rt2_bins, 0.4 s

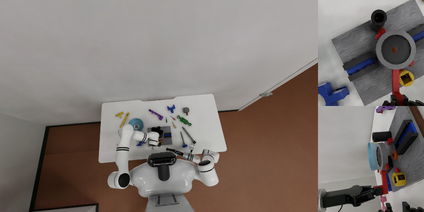R 156 -63 92, 41 90 -14, -11 -10 -99, 23. L 209 39 105, 0 -1 -100, -45 -89 1, 12. Camera 74 11 1396, 36 -2 -93, -10 -100 -1

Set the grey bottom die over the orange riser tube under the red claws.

0 128 128 128 128 128 128 153 129 129 123 130 129 127 255
